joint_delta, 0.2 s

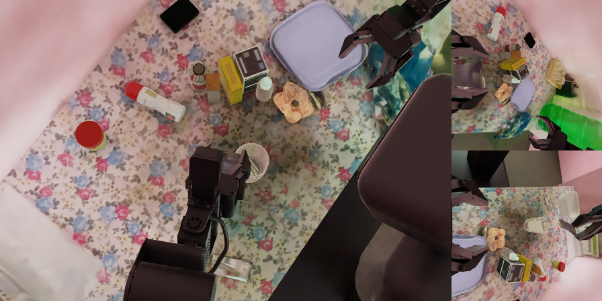R joints -34 -100 87 -130 -34 -3 20, 215 -246 185, 19 67 -72, 96 -26 0, 69. L joints -23 61 -54 -135 54 38 -3, 312 39 220, 26 -75 -60, -91 -40 11, 50. Camera 205 189 1199, 12 -16 -98, -81 -59 0

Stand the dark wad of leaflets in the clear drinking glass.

R500500500500500500500501 L519507477555422376383490
